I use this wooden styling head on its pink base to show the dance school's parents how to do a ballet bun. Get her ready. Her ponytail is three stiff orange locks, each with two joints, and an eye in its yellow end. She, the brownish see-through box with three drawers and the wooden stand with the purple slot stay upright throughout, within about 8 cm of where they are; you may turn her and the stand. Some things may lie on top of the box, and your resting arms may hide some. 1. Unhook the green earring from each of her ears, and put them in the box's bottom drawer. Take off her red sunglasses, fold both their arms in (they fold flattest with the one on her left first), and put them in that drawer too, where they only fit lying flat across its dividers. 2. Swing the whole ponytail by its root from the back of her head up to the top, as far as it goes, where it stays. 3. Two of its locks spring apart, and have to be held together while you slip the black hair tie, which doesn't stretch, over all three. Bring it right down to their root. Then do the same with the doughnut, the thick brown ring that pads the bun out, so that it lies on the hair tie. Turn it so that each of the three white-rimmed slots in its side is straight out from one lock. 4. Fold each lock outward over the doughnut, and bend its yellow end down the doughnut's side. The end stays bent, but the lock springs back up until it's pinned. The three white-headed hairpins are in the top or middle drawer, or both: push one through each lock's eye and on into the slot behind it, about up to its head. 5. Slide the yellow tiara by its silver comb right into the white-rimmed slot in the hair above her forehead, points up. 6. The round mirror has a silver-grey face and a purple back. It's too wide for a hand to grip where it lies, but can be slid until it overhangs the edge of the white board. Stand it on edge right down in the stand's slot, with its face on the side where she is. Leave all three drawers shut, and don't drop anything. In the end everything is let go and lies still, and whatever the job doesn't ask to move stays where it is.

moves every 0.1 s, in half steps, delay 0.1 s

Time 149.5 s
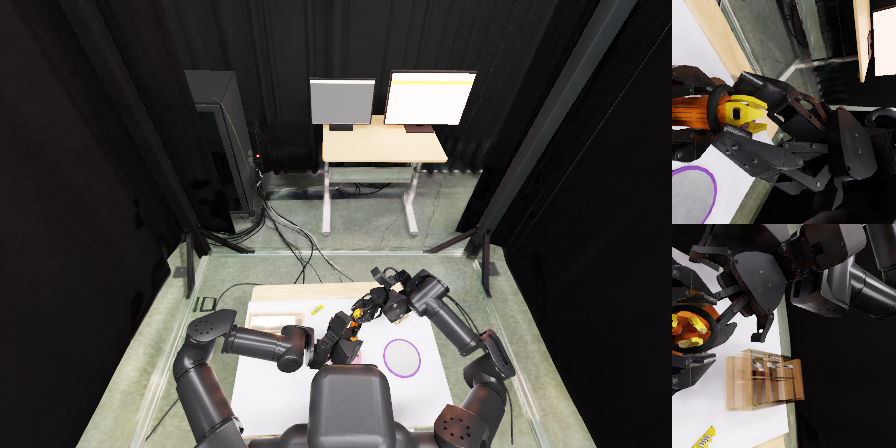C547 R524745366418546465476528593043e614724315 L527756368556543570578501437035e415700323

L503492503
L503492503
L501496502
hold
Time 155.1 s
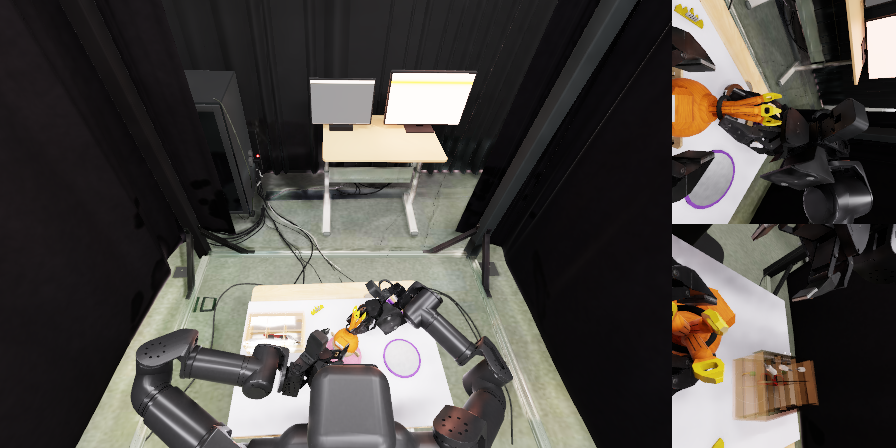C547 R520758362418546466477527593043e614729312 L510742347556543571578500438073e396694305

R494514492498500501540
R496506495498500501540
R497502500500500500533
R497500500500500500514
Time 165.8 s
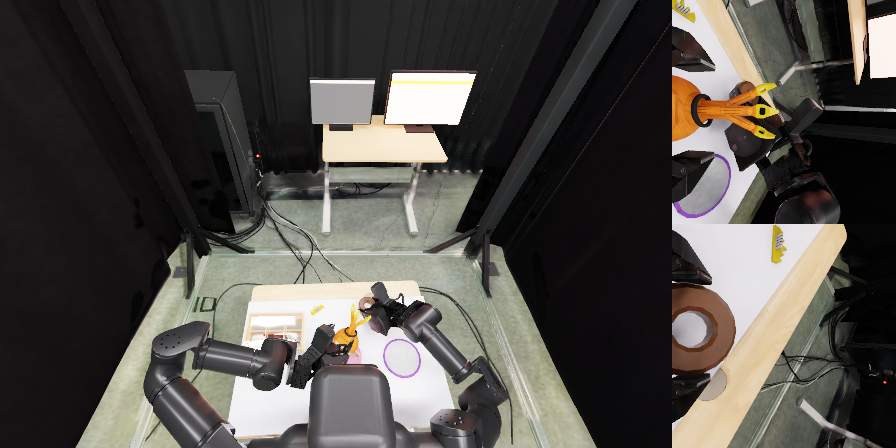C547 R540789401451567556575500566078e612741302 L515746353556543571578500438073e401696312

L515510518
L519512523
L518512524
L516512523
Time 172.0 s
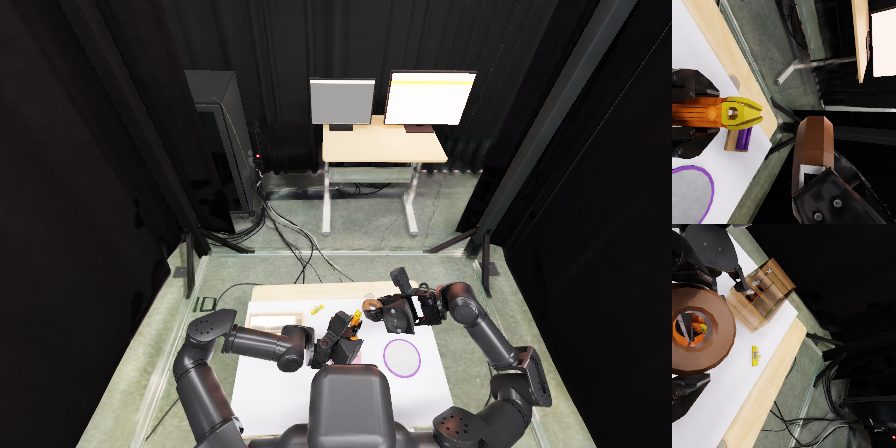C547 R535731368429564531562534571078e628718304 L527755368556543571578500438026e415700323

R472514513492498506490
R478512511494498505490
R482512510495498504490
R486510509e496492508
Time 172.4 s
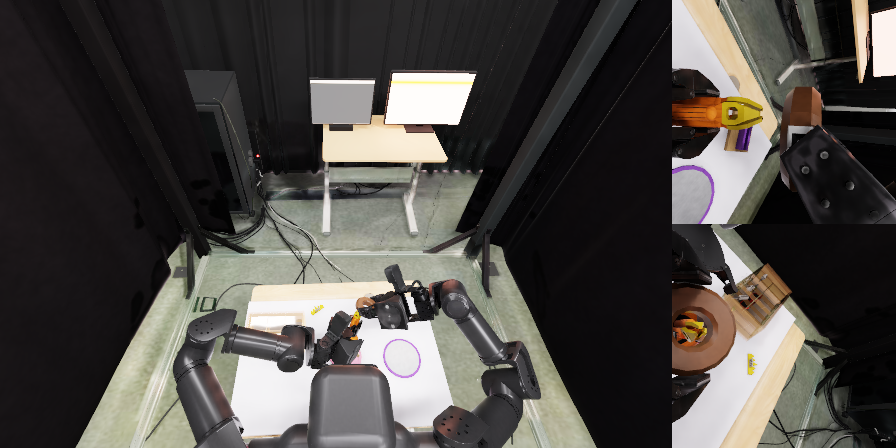C547 R530734371426562527559539571078e624720307 L527755368556543571578500438026e415700323

R490508506497498503490e501488507
R492508506
R492510509496500501490
R488508507495500504490
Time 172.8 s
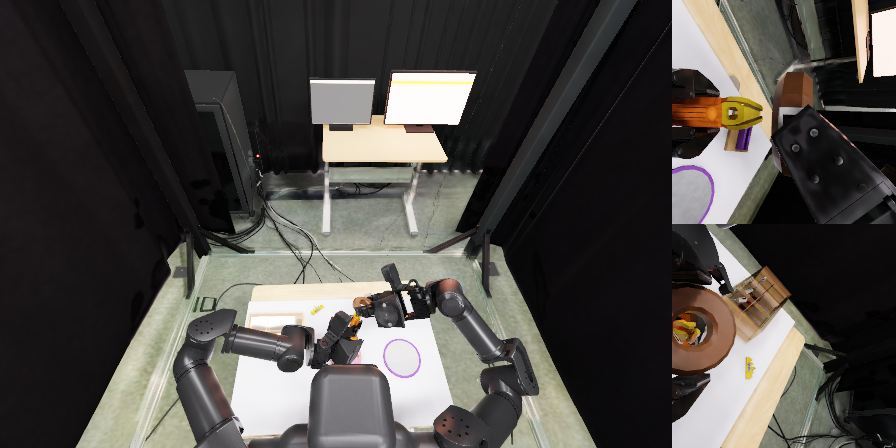C547 R528735372425561525557541571078e623719309 L527755368556543571578500438026e415700323

R494506505
R498504501
R500504500
R500504500
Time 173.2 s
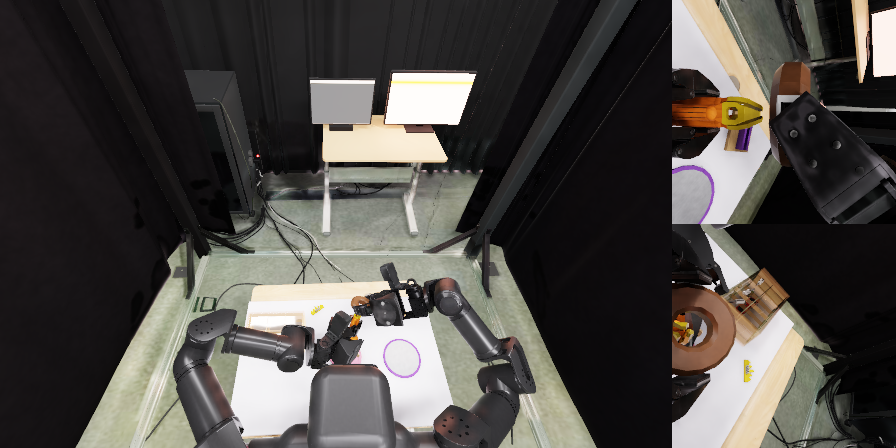C547 R527735373424561525557543570078e622720309 L527755368556543571578500438026e415700323

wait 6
R499508496
R495516491
R495520488
R496520493
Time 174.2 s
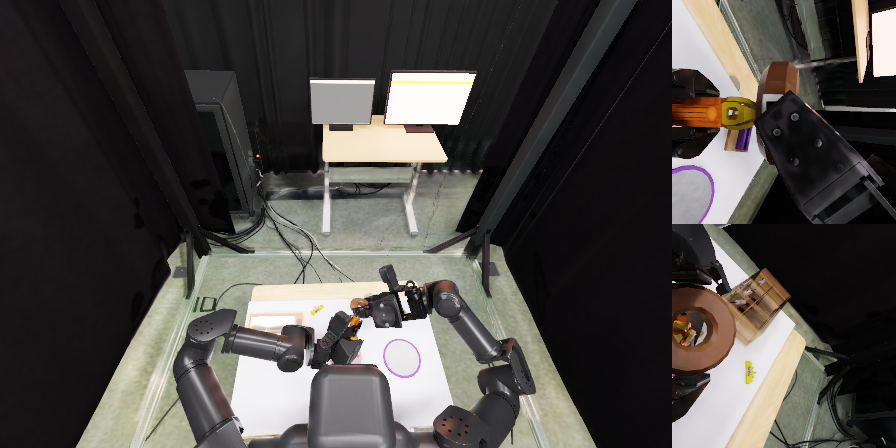C547 R526738372424560524557543570078e622721309 L527755368556543571578500438026e415700323

R498518494
R496518493
R495518491
R496518493
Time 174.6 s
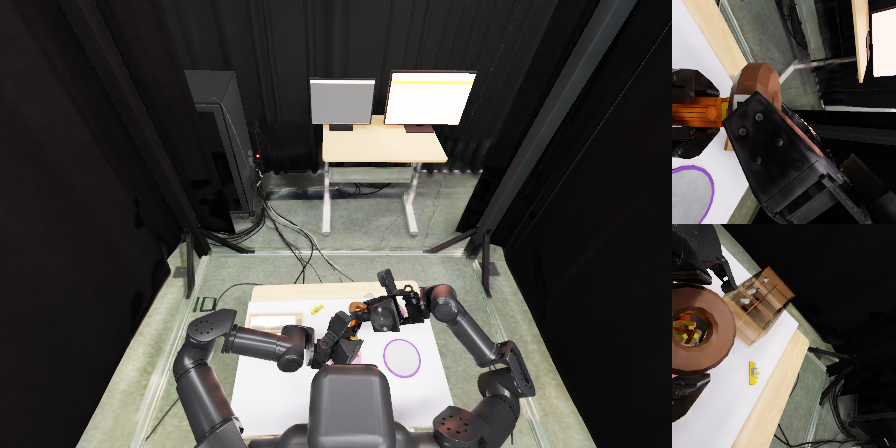C547 R525742370424561524557543570078e623723307 L527755368556543571578500438026e415700323

R496516493
R496512493
R496510493
R496510493
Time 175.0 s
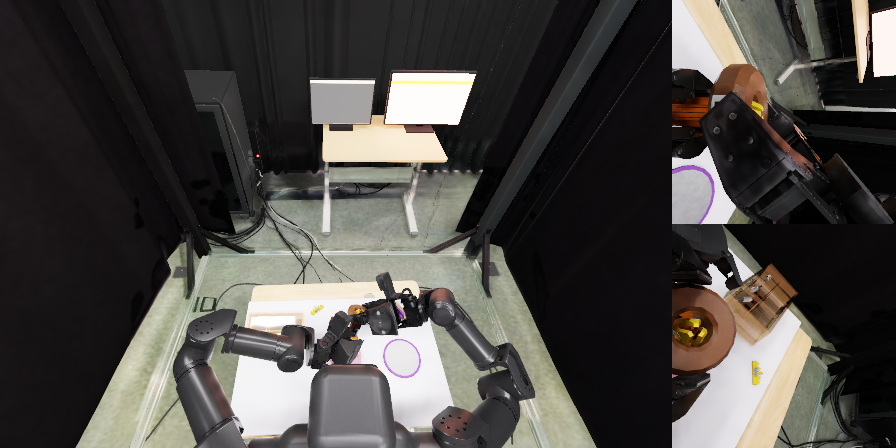C547 R524745369424561525557543570078e623725306 L527755368556543571578500438026e415700323

R496512493
R496512493
R498506494
R499502496
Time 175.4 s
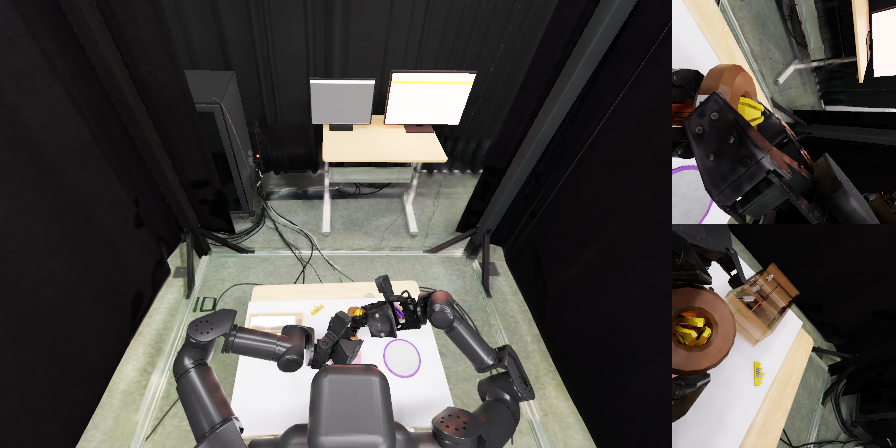C547 R524747369424561525557543570078e623726305 L527755368556543571578500438026e415700323

hold
hold
L500500500500500500518
L500500500500500500518
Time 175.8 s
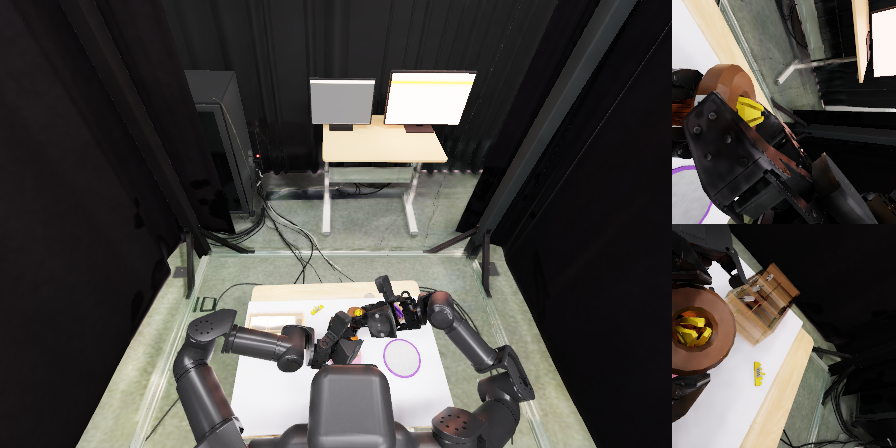C547 R523747368424560525557543570078e623726305 L527755368556543571578500438026e415700323

L500498500499500498514
hold
L501496502
L503496500
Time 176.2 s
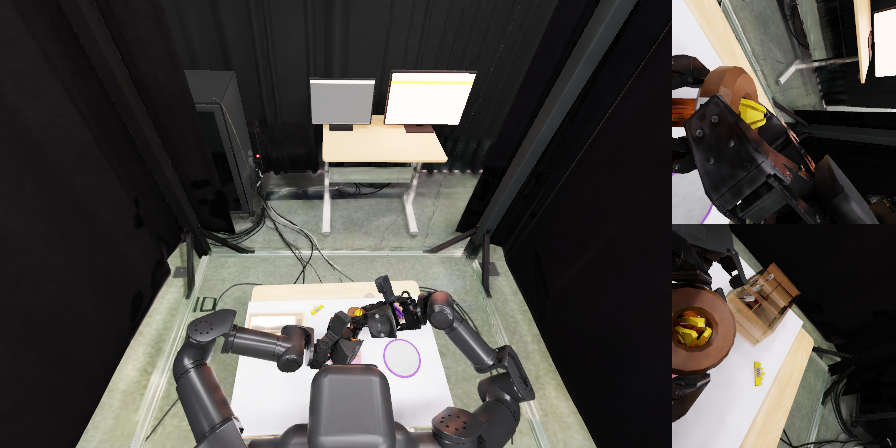C547 R524747368424561525557543570078e623726305 L527756368556543571578500438044e415700323

L503496500
hold
L495494491
L487488482
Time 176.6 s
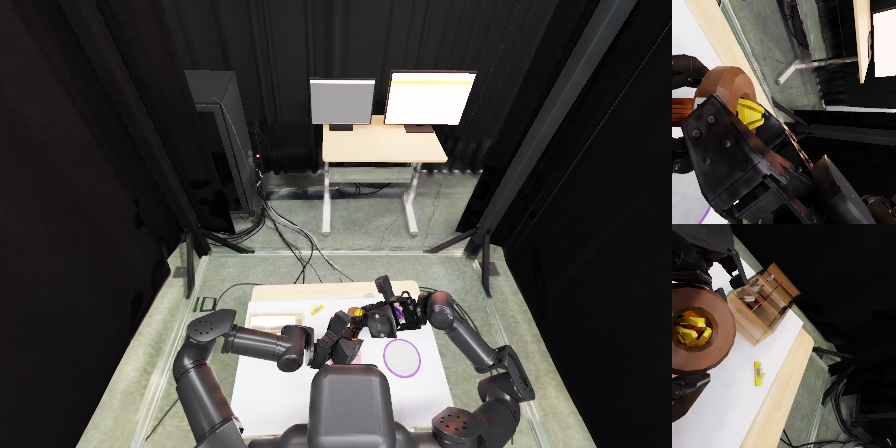C547 R524747368424561525557543570078e623726305 L527756368556543571578500438044e415700323

L480486480
L488494486
L488494486501500502505
L485492482501500502505
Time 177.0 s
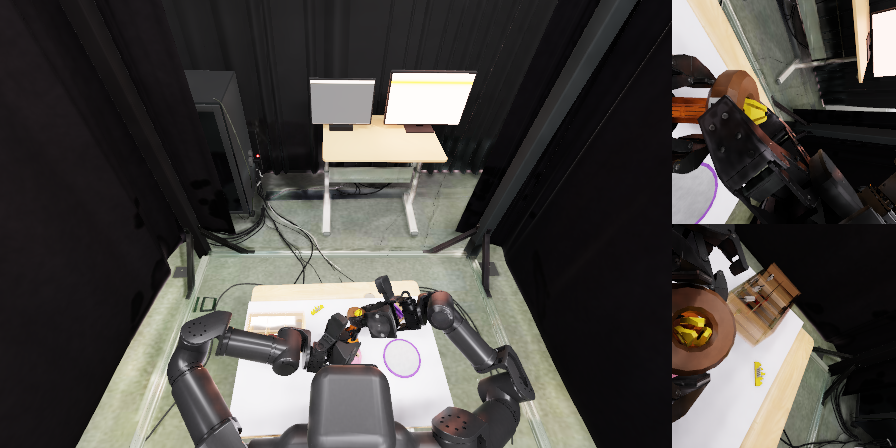C547 R524747368424561525557543570078e623726305 L525753364557543570578499438045e412699321

L482490479
L482488479
L484492484
L486492483500500500514
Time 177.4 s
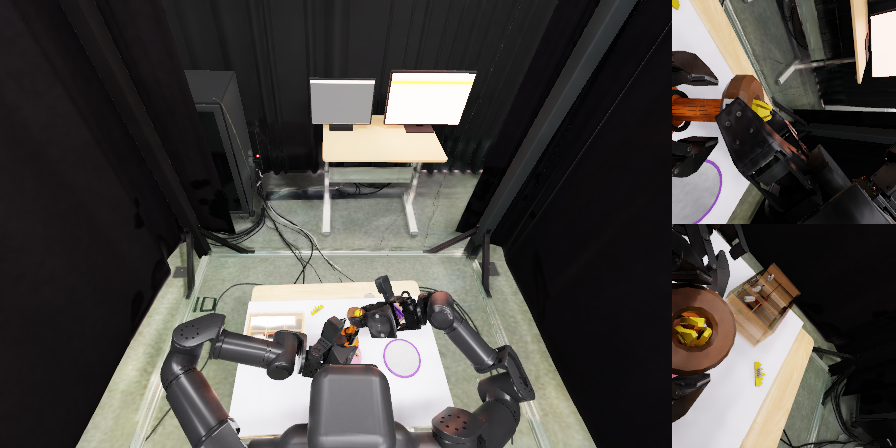C547 R523747368424561525557543570078e623726305 L522751361557543571578500438048e408698318

L483492480501500502514
L482488479501500502510
L482488479
L483490480
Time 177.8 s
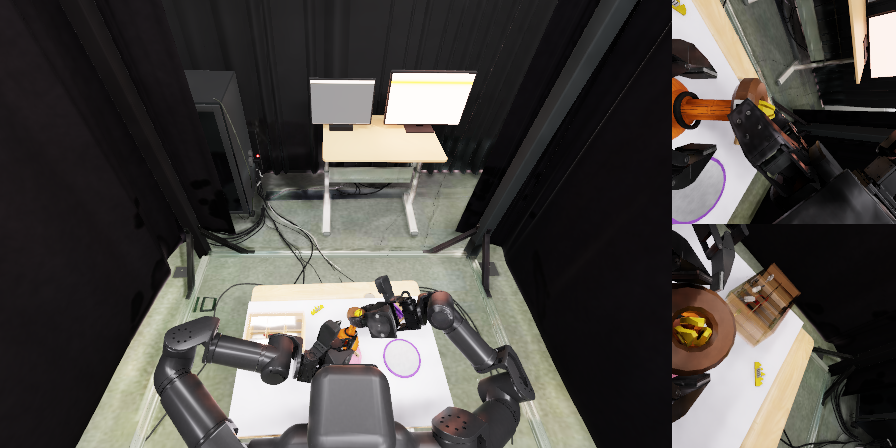C547 R523747368424561525557543570078e623726305 L519749357556543571578500438061e405697316

L485492482
L486492486
L487492488500500500513
L488494486500500500513
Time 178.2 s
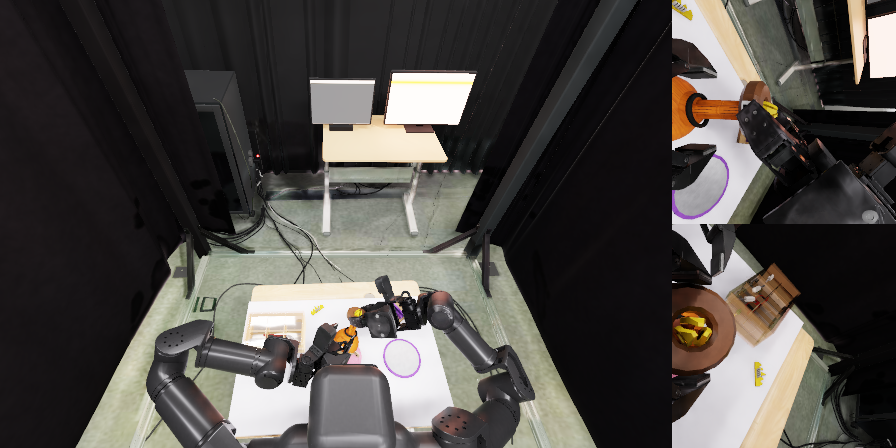C547 R523747368424561525557543570078e623726305 L516746353556543571578500438063e402696312

L488494486501500502509
L490496488
L491496492
L491496492
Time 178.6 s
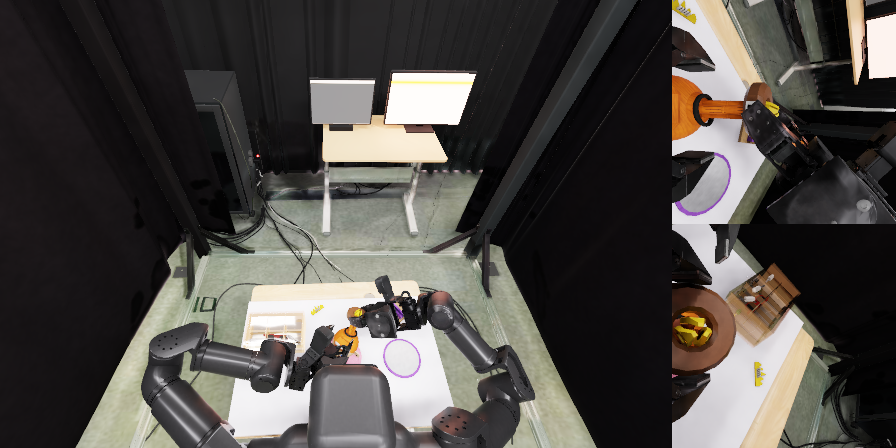C547 R523747368424561525557543570078e623726305 L514745351556542571578500438073e400695310

L492496494
L494498492
L494498492
L493498495
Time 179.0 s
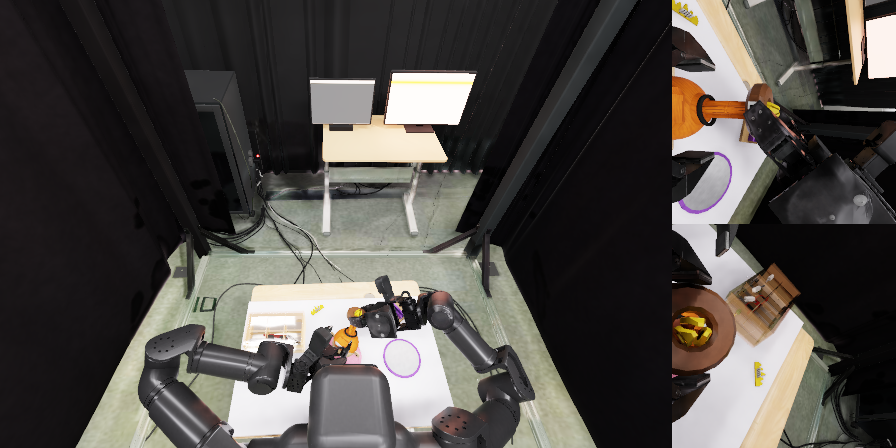C547 R523747368424561525557543570078e623726305 L513744350556542571578500438073e399695309

L493498495
L493500495
L495500494
L496500495
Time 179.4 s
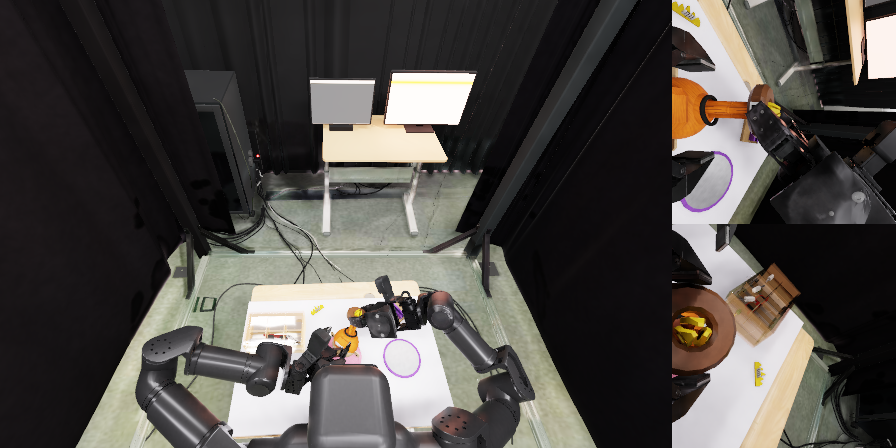C547 R523747368424561525557543570078e623726305 L512743349556542571578500438073e397695308

L495498497
L495498497
L495498497
L495500497
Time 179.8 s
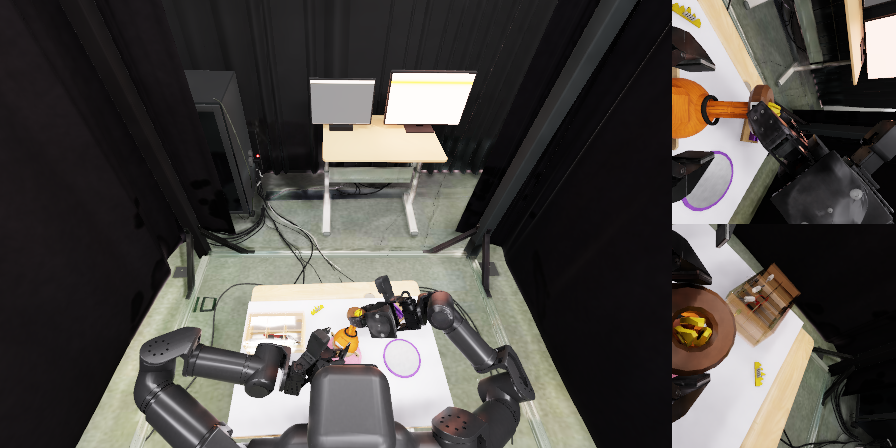C547 R523747368424561525557543570078e623726305 L511743348556542571578500438073e397694307

L493500495
L495500494
L496500495
hold
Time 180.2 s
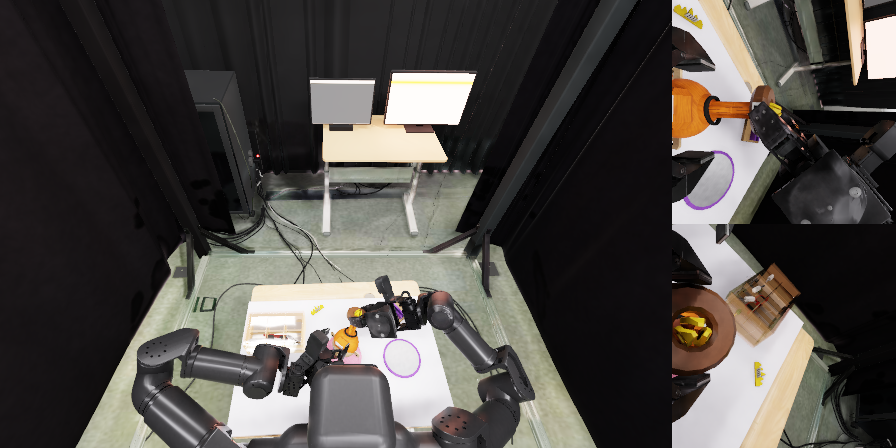C547 R523747368424561525557543570078e623726305 L511742347556542571578500438074e396694306

hold
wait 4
R496512495
R492526491
R488534486
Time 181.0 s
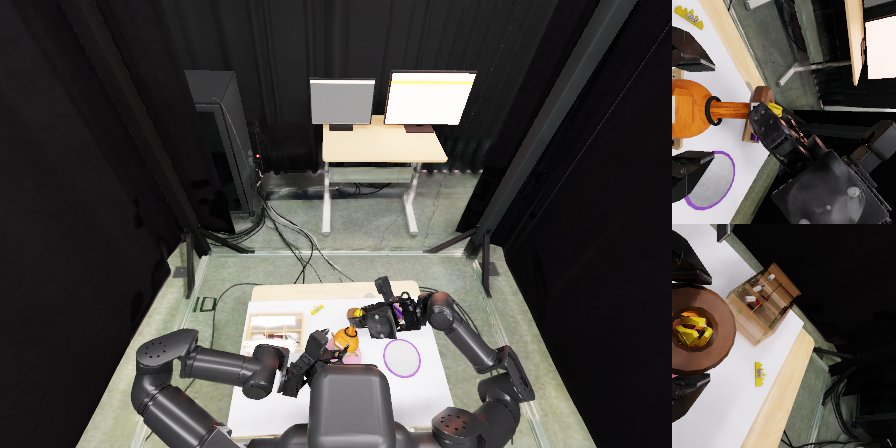C547 R523748368424561525557543570078e623727304 L510743347556543571578500438074e396694305

R487536485
R486536483
R487534485
R488524489
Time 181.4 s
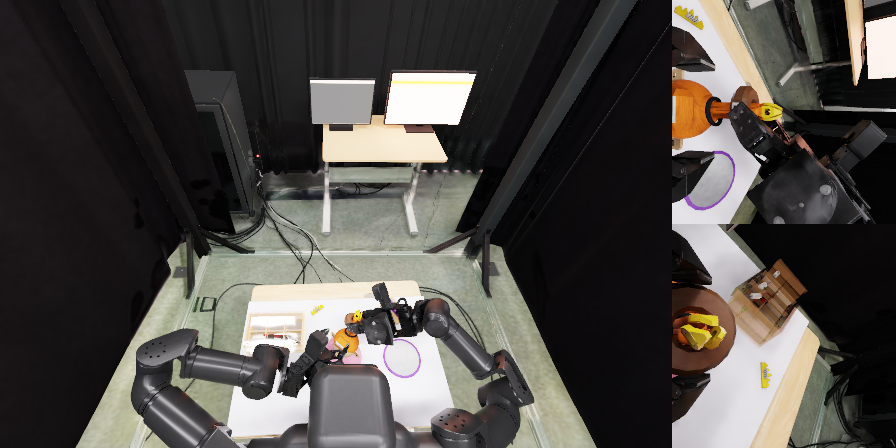C547 R522755366425561525557542570078e623729302 L510743347556543571578500438074e396694305

R489520491
R489518491
R491518489
R492516491
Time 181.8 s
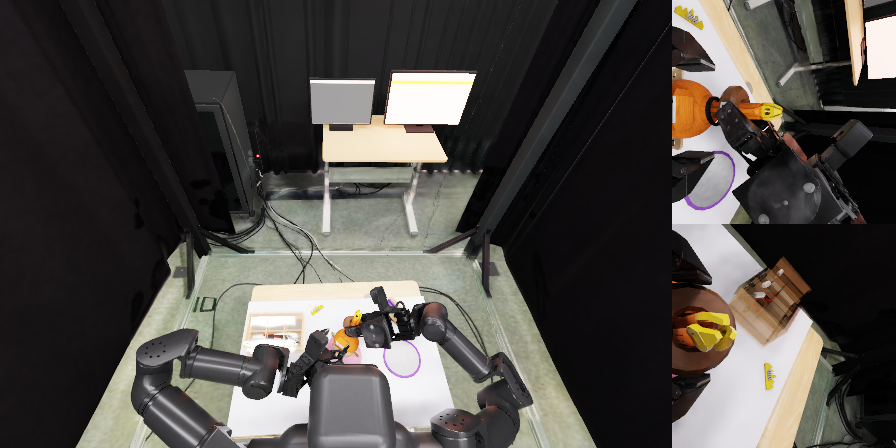C547 R521758365425561525557542570078e623731300 L510743347556543571578500438074e396694305

R492516491
R492516491
R492516491
R494512492
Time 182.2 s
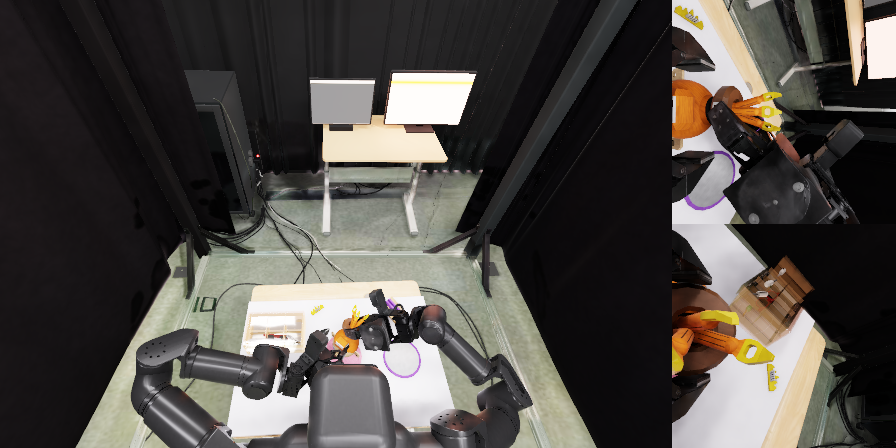C547 R520760364425561525557542570078e623732299 L510743347556543571578500438074e396694305

R494508492
R495508494
R495508494
R495508494
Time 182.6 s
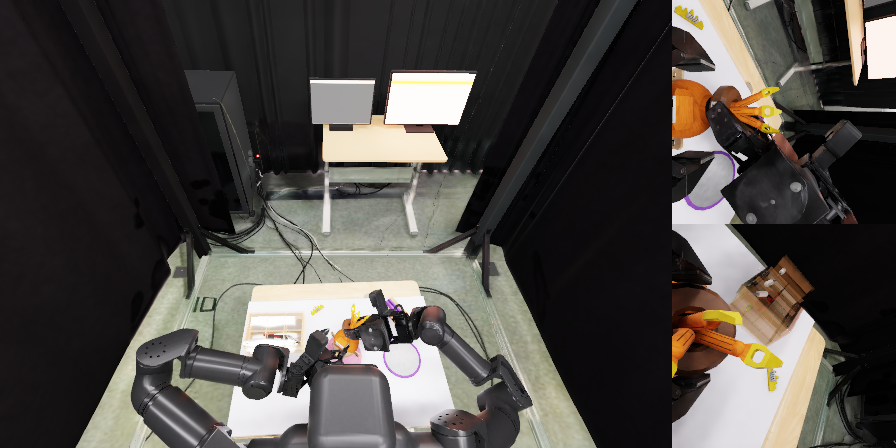C547 R520761364424560526557542570078e623732299 L510743347556543571578500438074e396694305

R495508494
R495508494
R495508494
R495508494
R495508494
R495508494
R495508494
R495508494
R495508494
R496504495497498500528
R497500497497498500528
R499502498497498500522
R505502509502502499507
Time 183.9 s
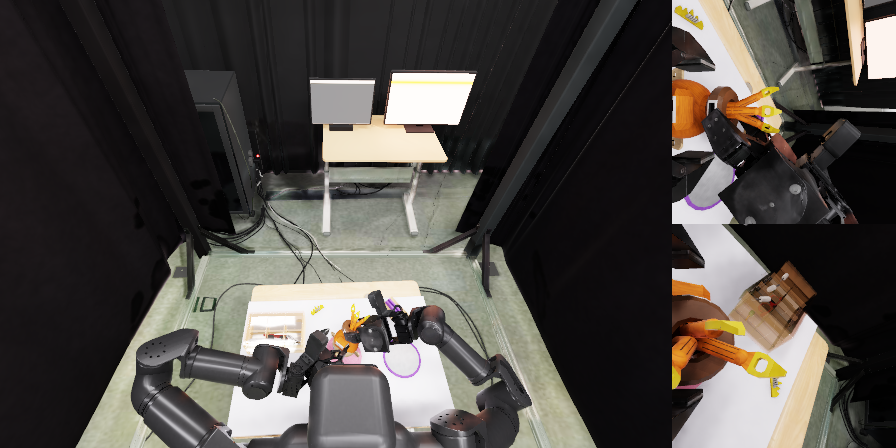C547 R519761362423560523556544570101e623732299 L510743347556543571578500438074e396694305

R529494494
R551486480
R560486481
R540494492
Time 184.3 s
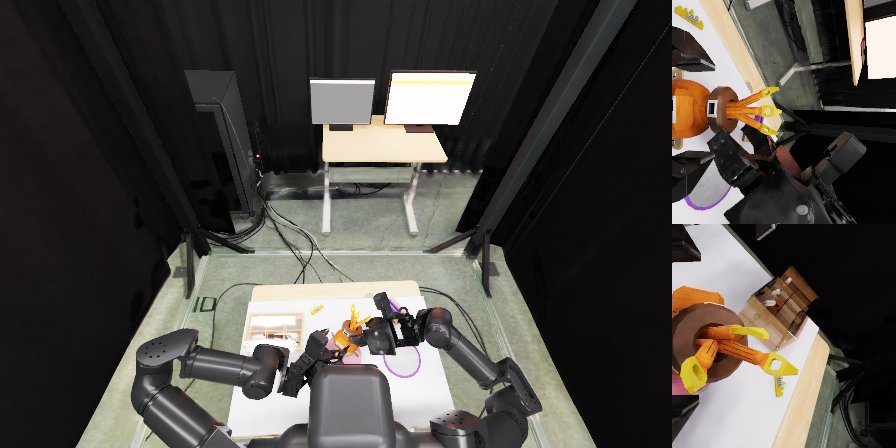C547 R524758358423560522555544571105e627729295 L510743347556543571578500438074e396694305

R535494494
R533492493
R535494494
R527496495
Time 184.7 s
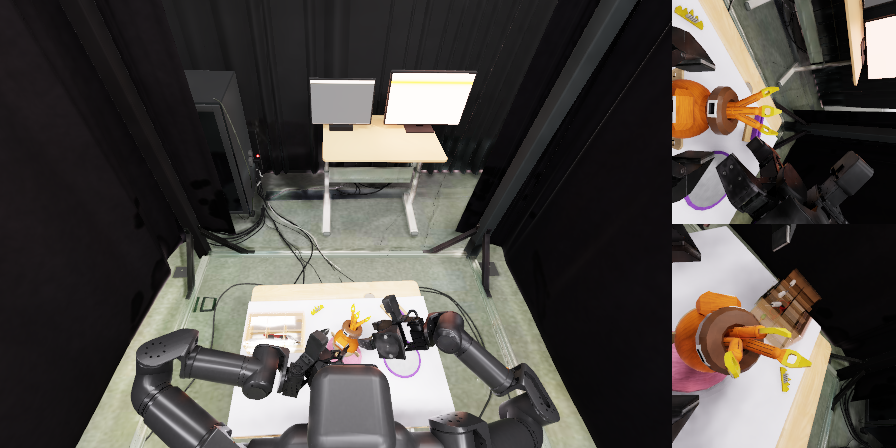C547 R530757355423560523555544571105e632724290 L510743347556543571578500438074e396694305

R524496498
R521498500
R520498502
R518498503
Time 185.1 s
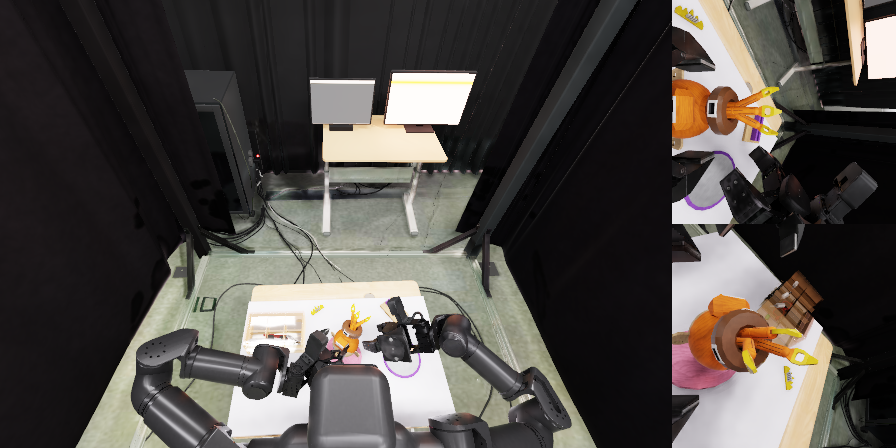C547 R533756353423560523555544571105e635720287 L510743347556543571578500438074e396694305

R518498503
R518498503
R512500505
R508500506
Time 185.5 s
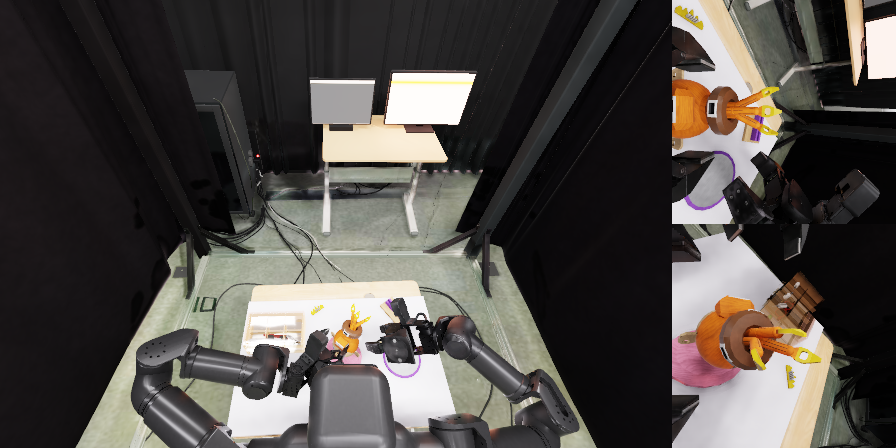C547 R535755352423560523555544571105e637717285 L510743347556543571578500438074e396694305

R506500508
R506502510
R506502510
R506502510
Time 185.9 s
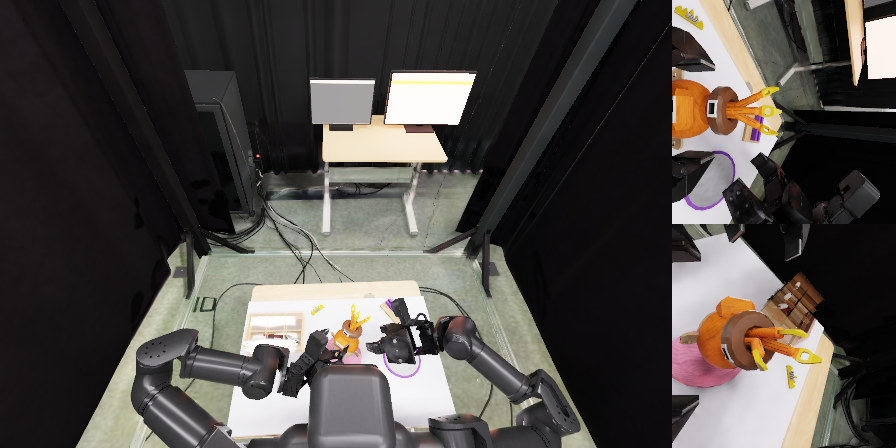C547 R536755351423560522555544571105e637717285 L510743347556543571578500438074e396694305

R504500507
R504500505
hold
hold
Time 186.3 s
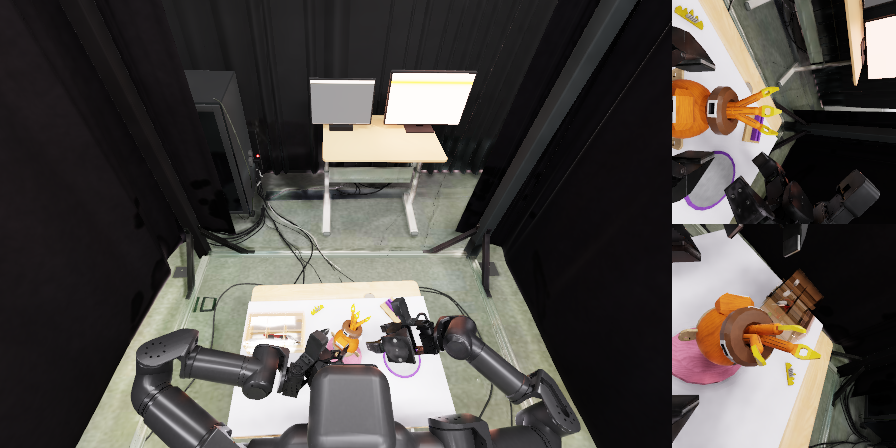C547 R536755352424561524556543570105e637717285 L510743347556543571578500438074e396695305

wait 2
L491506508499496498500e494506492
L461524528496482493500e484528477
L421552549495462488500e474552457
L374590549494446490500e467568436
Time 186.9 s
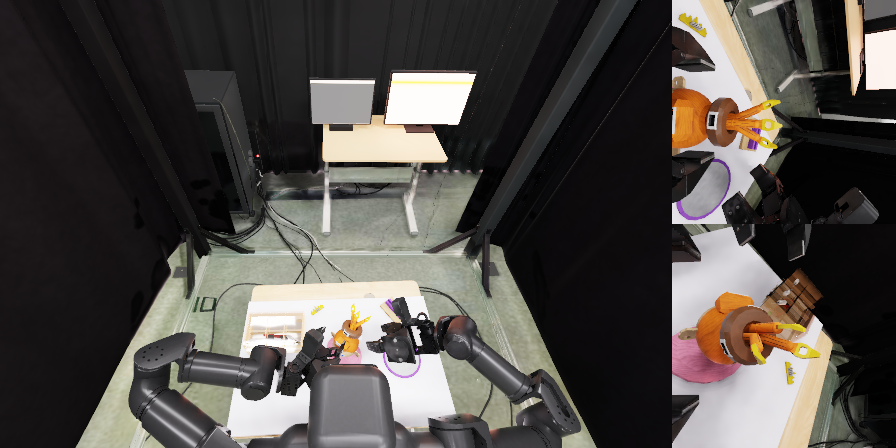C547 R536755353424561524557543570105e637717284 L505745351551541576584497445074e393698301

L340620527491440495500e463568416
L319640493488438502500e466558403
L318636457490444506500e470540402
L336620429489454512500e475522408
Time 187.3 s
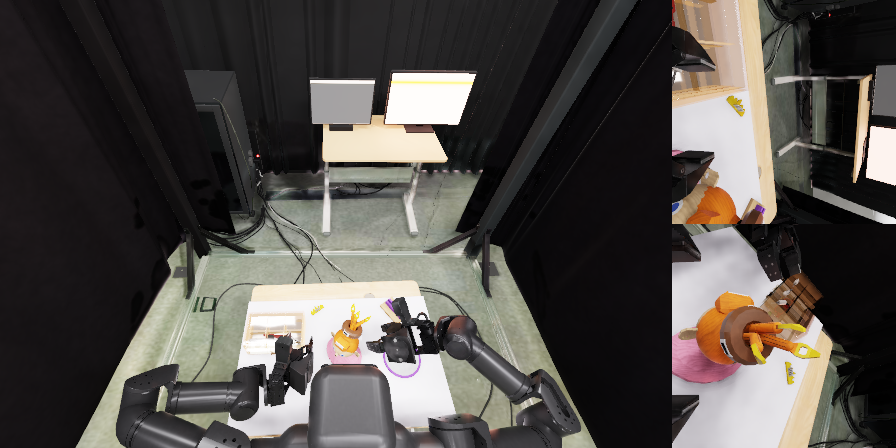C547 R536755353424561524557543570105e637717284 L472766355517542589599494484074e387709285

L369592425490466513500e482508426
L422554445494482508500e491502455
L468524475497492503500e496500483
L493506495
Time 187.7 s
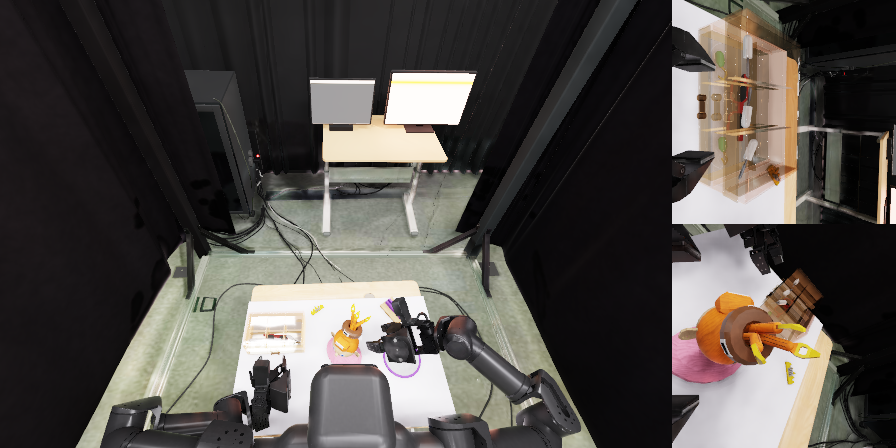C547 R536755353424561524557543570105e637717284 L450782343496547588600500505074e383711272

hold
hold
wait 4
L500500500500500500492
L500500500500500500492
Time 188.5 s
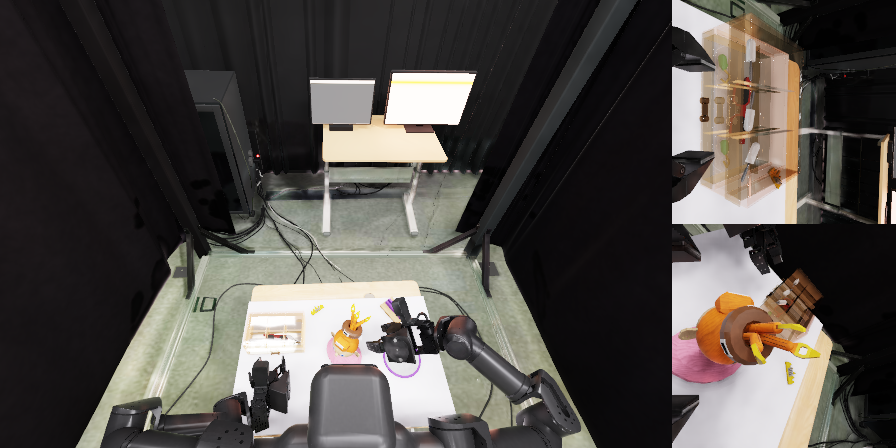C547 R536755353424561524557543570105e637717284 L449782343495547588600500506073e383712272

L500500500500500500484
L500500500500500500488
L500500500500500500492
hold
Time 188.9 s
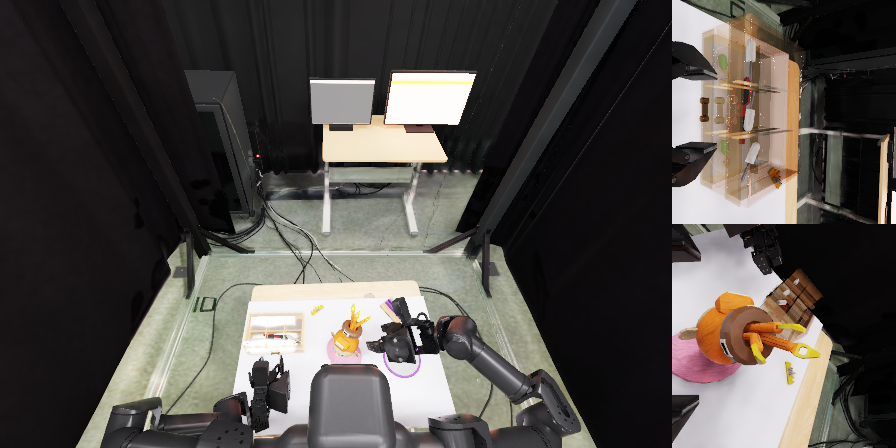C547 R536755353424561524557543570105e637717284 L449782343495547588600500506059e383712272

hold
hold
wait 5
R500500500500500500460 L500502506
R500500500500500500460 L499502511
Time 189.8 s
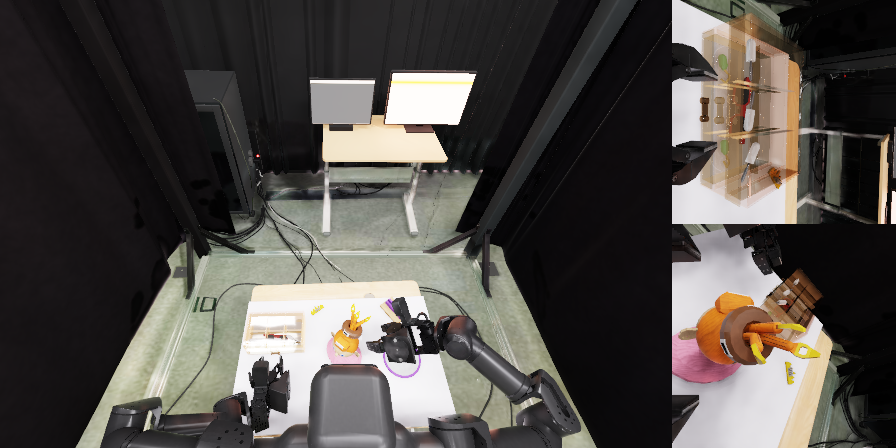C547 R536755353424561524557543570102e637717284 L449782343495547588600500506057e383712272

R500500500500500500460 L500502516
R500500500500500500460 L500500516
R500500500500500500460 L500500513
R500500500500500500460 L500500513
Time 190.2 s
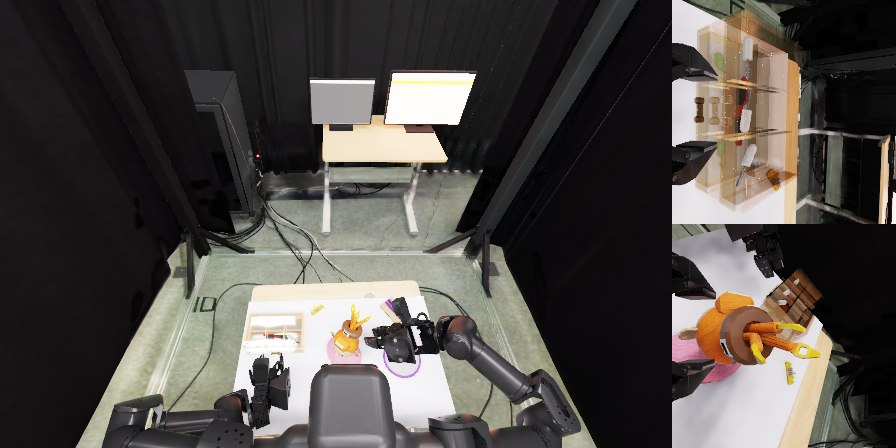C547 R536755353424561524557543570046e637717284 L449783345495547588600500506057e384712274

R500500500500500500462 L501502510
R500500500500500500475 L499500508
R500500500500500500491 L501500507
L499500508
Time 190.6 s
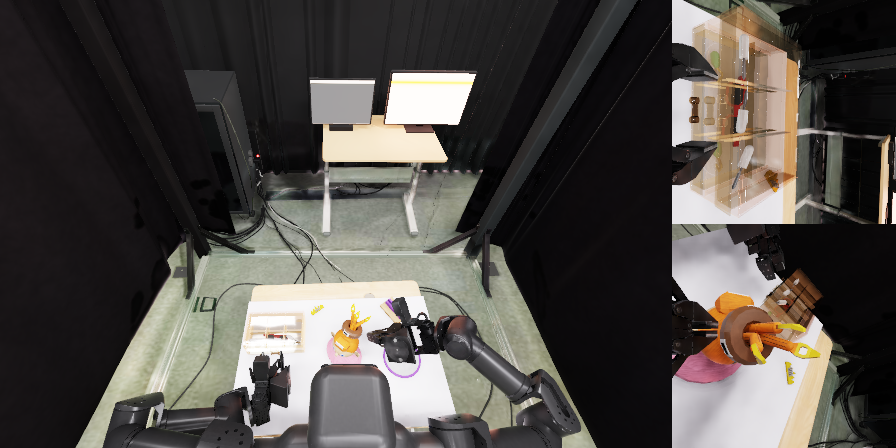C547 R536755353424561524557543570000e637717284 L449783347495547588600500506057e384712274

L501500507
L501500507
L501500507
L499500508
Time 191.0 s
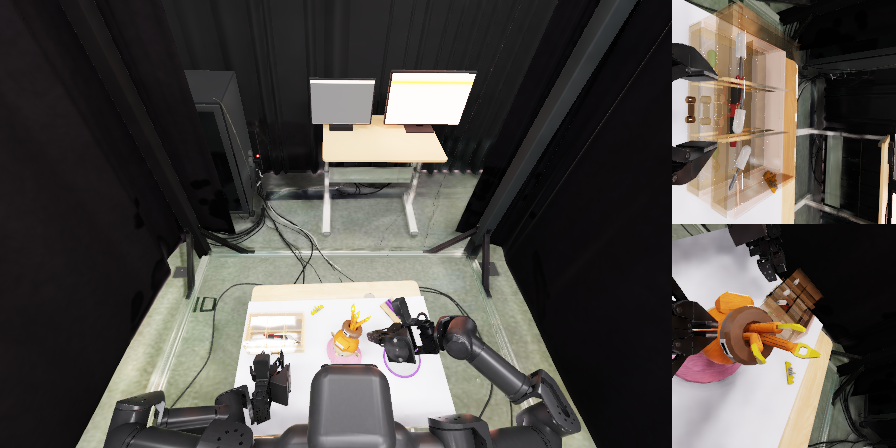C547 R536755353424561524557543570000e637717284 L449783348495547588600500506057e384712275

L501500507
L501500507
L501502507
L501502507
